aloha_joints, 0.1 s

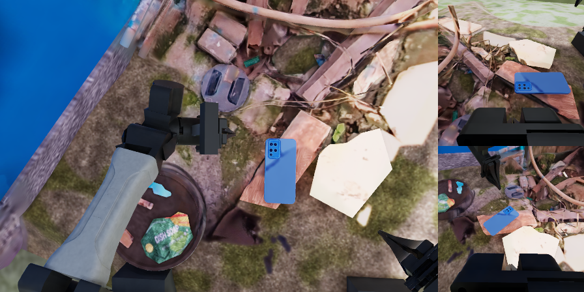R joints 6 60 47 -38 -29 -30, 250 -219 261, 50 53 -68, 72 -70 -1, 0. L joints -14 133 95 -31 58 63, 440 67 138, -2 -87 -50, -100 0 2, 1. Camera 420 37 760, -1 9 -100, 0 -100 -9
[-0.248, 2.318, 1.661, -0.536, 1.005, 1.102, 0.01, 0.097, 1.041, 0.813, -0.660, -0.499, -0.524, 0.00]

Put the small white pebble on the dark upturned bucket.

[-0.301, 2.486, 1.894, -0.645, 0.997, 1.134, 0.27, 0.097, 1.041, 0.813, -0.660, -0.499, -0.524, 0.00]
